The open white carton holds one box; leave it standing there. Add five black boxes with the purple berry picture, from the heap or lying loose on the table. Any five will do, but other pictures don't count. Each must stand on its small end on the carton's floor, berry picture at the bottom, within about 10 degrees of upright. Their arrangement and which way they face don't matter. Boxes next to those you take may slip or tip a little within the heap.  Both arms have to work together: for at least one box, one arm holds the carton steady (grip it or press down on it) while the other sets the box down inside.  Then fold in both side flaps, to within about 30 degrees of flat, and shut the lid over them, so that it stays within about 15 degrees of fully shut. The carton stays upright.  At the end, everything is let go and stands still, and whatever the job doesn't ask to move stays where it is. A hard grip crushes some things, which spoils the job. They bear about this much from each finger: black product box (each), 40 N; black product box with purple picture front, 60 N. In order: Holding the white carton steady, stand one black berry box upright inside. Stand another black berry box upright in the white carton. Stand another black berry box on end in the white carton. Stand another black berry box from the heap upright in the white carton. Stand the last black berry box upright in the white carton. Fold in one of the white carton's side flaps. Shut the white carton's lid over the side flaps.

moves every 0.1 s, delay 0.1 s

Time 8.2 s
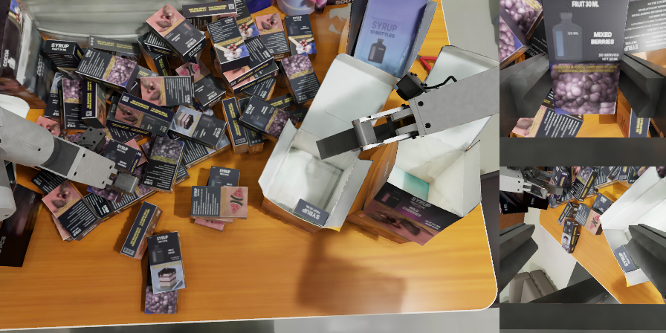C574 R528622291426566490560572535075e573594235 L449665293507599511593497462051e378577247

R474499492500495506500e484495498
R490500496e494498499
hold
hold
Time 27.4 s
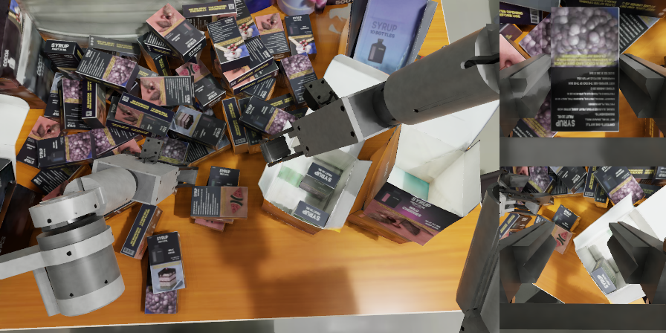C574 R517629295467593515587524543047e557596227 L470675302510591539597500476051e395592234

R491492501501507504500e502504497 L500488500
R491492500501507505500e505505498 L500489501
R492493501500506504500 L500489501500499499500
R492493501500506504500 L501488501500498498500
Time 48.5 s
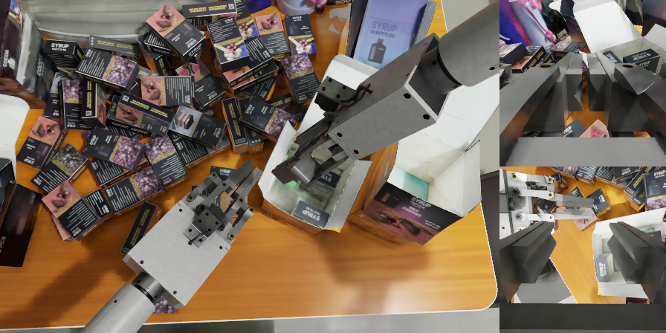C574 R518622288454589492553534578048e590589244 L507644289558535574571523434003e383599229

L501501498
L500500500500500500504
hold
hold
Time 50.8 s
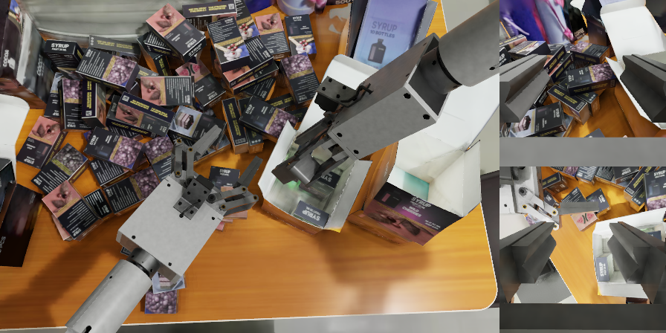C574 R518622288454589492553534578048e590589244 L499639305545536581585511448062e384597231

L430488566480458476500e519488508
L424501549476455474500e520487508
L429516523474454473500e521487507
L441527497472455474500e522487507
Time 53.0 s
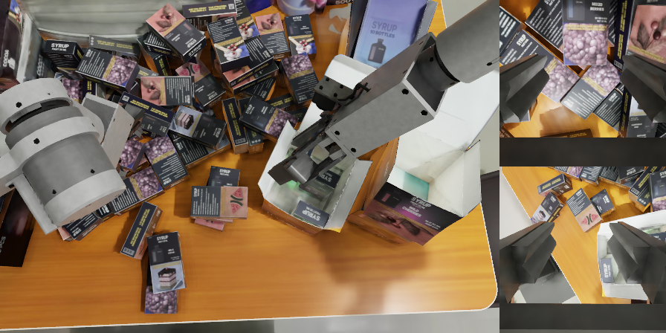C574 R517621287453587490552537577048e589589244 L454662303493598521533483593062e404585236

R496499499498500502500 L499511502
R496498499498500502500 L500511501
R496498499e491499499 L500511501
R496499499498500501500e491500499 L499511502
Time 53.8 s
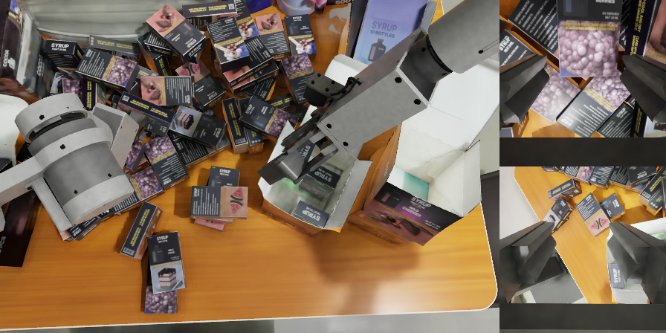C574 R513620286449585485551543574048e585588245 L453672305493598521532483593062e404585236

R496498499 L499511502
R496498499498500501500 L500506501500501500494
R496499499498500502500 L500501500500501500494
R496499499 L500500500500500500488
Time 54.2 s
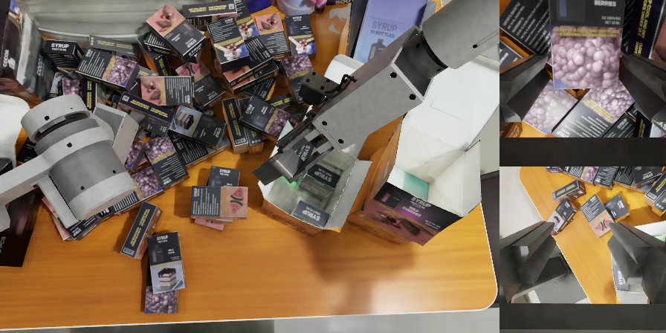C574 R512619286448584483550546573048e584587245 L453675306493597521533482593059e404584236

R496498499498500501500 L500501500500500500488e496495505
R496498499 L500500500500500500488e496494506
R496498500498500501500 L499500500500500500494
R496499499 L500500500500500500494
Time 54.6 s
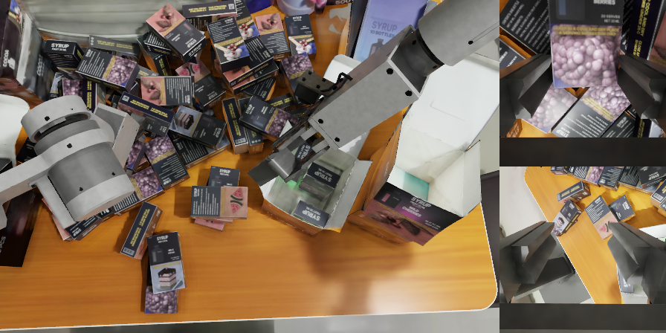C574 R510619286447582481549549572048e583586245 L453675306493597521533482593054e403583237

R496498499499500502500e493500498 L500500500500500500494
R496498499498500502500e492500498 L500500500500500500504
R496499499
R496498499498500501500 L500495500
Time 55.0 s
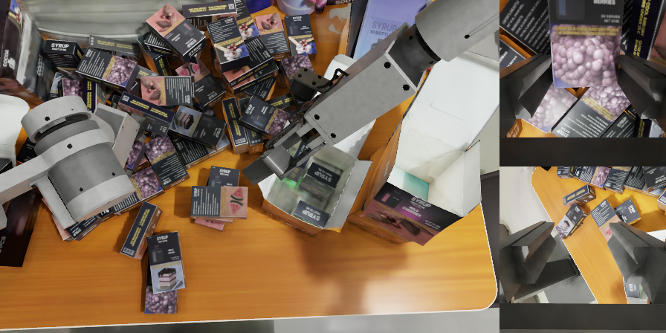C574 R508618285445580479548552571048e581586245 L453675306493597521533482593054e403583238

R496498499 L500490500e494493507
R497498499499500501500 L501489500e493492508
R497498499499500501500 L500489500
R496498499498500501500 L500489499501502500500
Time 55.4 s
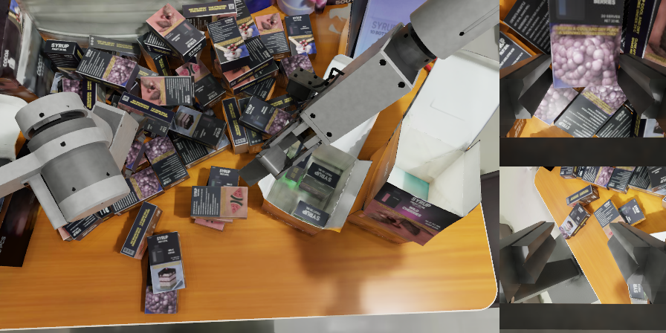C574 R507617285444579477548554570048e580585246 L453671306493598521533483593054e401582239

R496498500 L500489499502503501500
R497498500499500501500 L500490497505507502500
R497497499 L501491494507511503500
R497497499 L500493492509513504500
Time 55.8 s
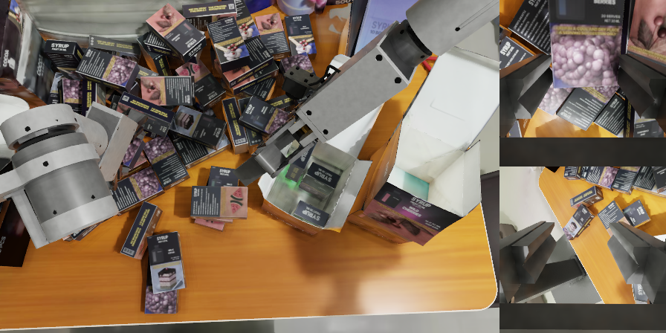C574 R506616285443578475547556569048e579585246 L454666305494596527541478589054e397583240

R497497499499500501500 L500494493509513504500
R498498500 L499497496505507503500
R499498500 L500496496505507502500
R499498500 L501495495507510503500
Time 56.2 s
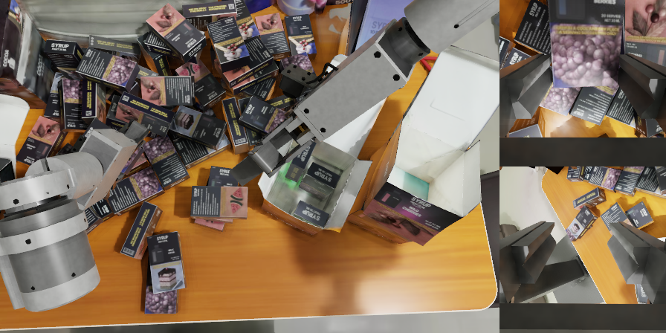C574 R505615284442577475546557568048e579584246 L454663302494592539555470578054e391587238

R499498500e493498499 L501496495506509503500
R499498500e493498499 L500496496506508503500
R498498499 L500496495506508502500
R498498499 L500497495505507502500e489501500
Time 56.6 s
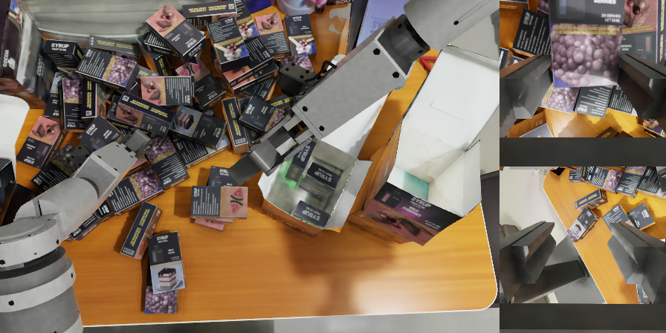C574 R504615284442577474546557568048e577584246 L455661301497588548565465567054e386589237

L501497496504506502500e492500501
R500498500 L500497498504506502500
R500498500 L500498498504505502500
R499499500 L500498498504505502500
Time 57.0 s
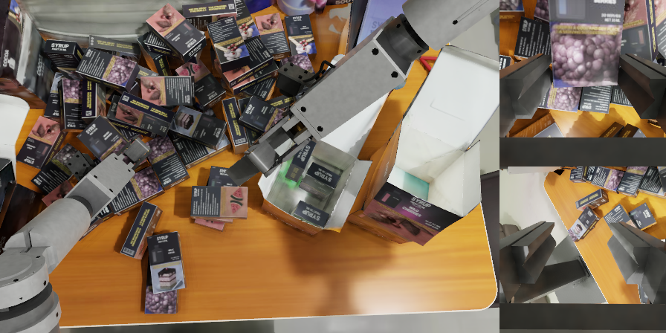C574 R504614284442577474546557568048e577584246 L455660299499584554572463559054e382590237

L501497497503505501500
R499499500 L500498497503504501500
L500498498503503501500
L500499499502503501500
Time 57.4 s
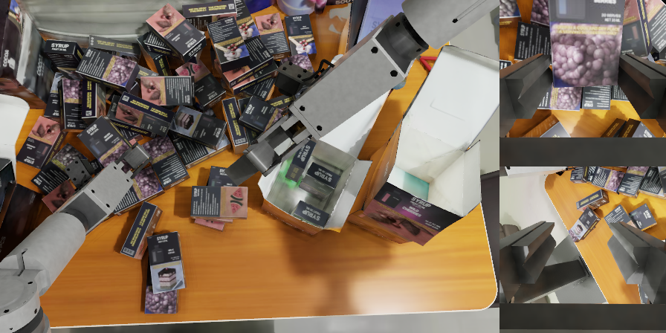C574 R503614284442577474546557568048e576583246 L455659298501581558576462552054e380591237

R500499500 L500499499501503501500
L500499498502503501500
L500498498502503501500
R500499500 L500499498502503501500
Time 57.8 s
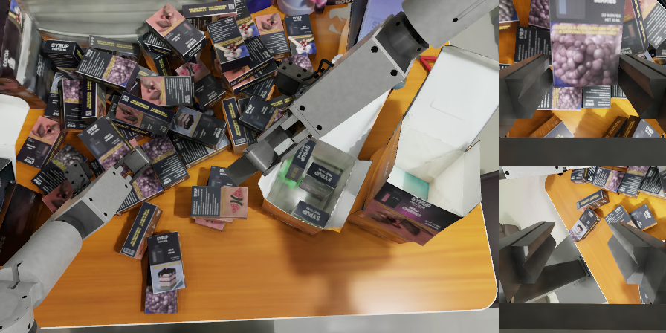C574 R503613284442577474546557568048e576583246 L455658297503580560579461547054e378592236

L501499499502503501500
R499499500e494498499 L501499499502503501500
Re494498499 L500498499502502501500
R499499499 L500498498502503501500
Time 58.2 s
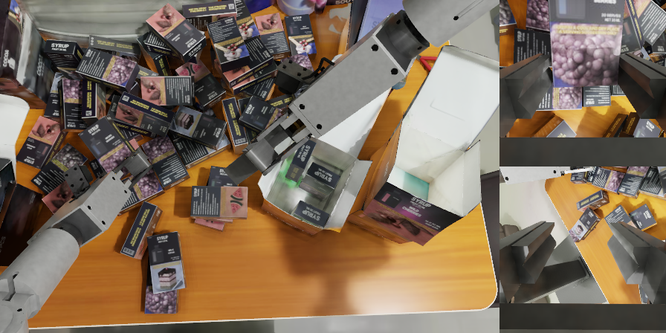C574 R503613284442577474546557568048e575583246 L456657297504578563581461543054e377592236

L501498498502503501500
L500499499502503501500
hold
hold
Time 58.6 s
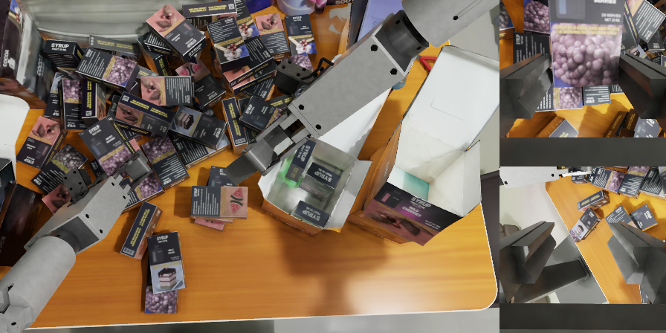C574 R503613284442577474546557568048e575583246 L456657296506576565583461539054e375592236

hold
hold
L504496501501503501500e499498501
L515486505505511503500e498492506
L528475508510521505500e495485512
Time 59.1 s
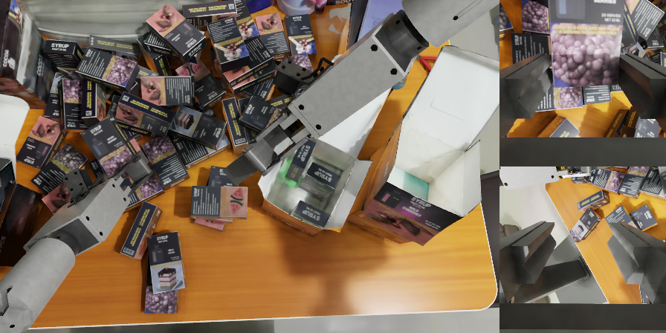C574 R503613284442577474546557568048e575583246 L457656296508575566586461534054e375591237

L538466507514529509500e493478517
L544463499517535512500e492473519
L546463490519539514500e490468520
L541469481518539516500e489467519
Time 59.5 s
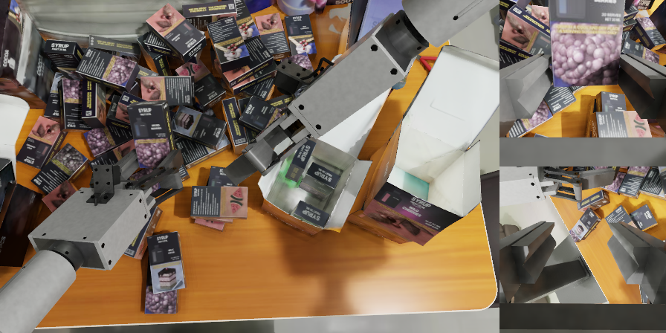C574 R503613284442577474546557568048e575583246 L474642296531562572595473482054e372582243

L534476474518538517500e489467517
L526483469517535516500e489468515
L517491469513529513500e491474511
L510496474509521510500e492480508
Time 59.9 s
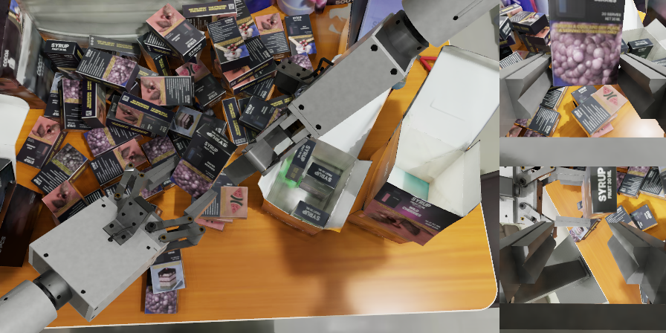C574 R503613284442577474546557568048e575583246 L488633283556554563572506431054e368569250

L504498485506512506500e496488505
L501499495502505502500e498495502
hold
hold
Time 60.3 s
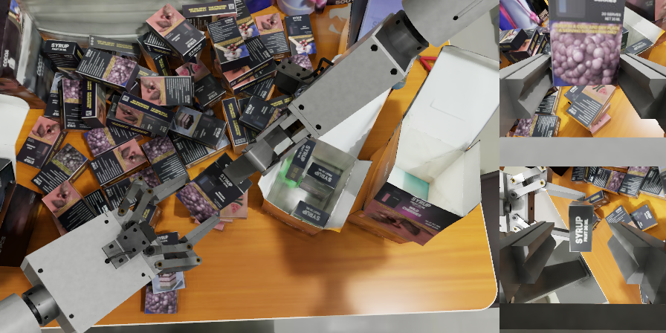C574 R503613284442577474546557568048e575583246 L489632278561554557559517421054e367564252

hold
hold
R498503499498500501500
R497507497497500502500
R496509496497500502500
